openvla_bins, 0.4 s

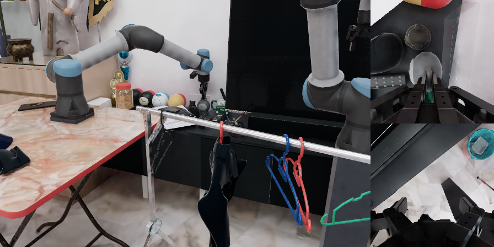R 718 -295 1377, -2 95 32, 48 29 -83, 85. L 121 -174 2184, 4 89 45, 31 -43 84, 8. Camera 1229, 0 -94 -33

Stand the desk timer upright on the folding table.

128 128 128 128 128 128 255 120 70 91 128 128 128 1
